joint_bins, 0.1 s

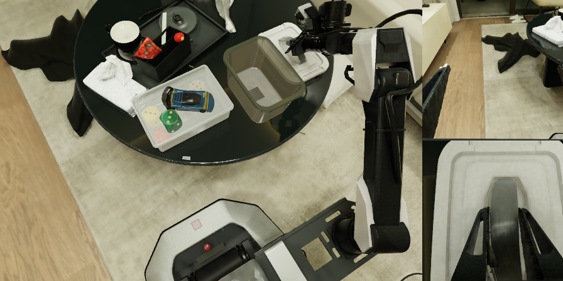R joints -27 152 -106 0 19 -18, 565 -559 71, 73 0 -69, -1 -100 -2, 24. L joints 2 1 0 -1 -1 0, 123 328 265, 100 1 -2, 1 -100 -3, 101. Camera 162 -23 742, 32 -18 -93, -49 -87 0

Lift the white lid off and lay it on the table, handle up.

128 129 129 127 128 128 0 128 128 128 128 128 128 255
